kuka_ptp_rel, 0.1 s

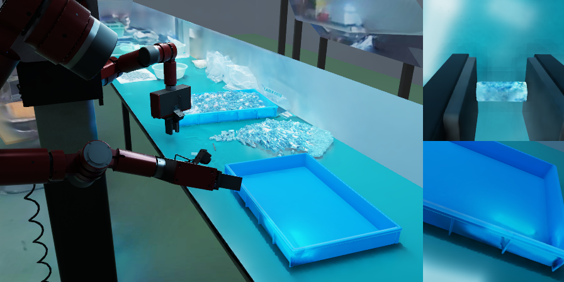R joints 51 -93 79 116 -51 -13 -155, 284 -437 154, 93 -1 -37, 11 -94 31, 78. L joints -107 -100 149 -91 -11 109 2, 355 177 38, 0 0 -100, -90 -43 0, 20. Camera -41 -1166 584, 35 85 -39, 93 -38 0

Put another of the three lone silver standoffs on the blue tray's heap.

R: GRIP(77.5)
L: PTP_REL {A1 -1.88, A2 1.35, A3 -2.60, A4 -0.35, A5 -0.99, A6 0.43, A7 3.11}
L: GRIP(8.2)
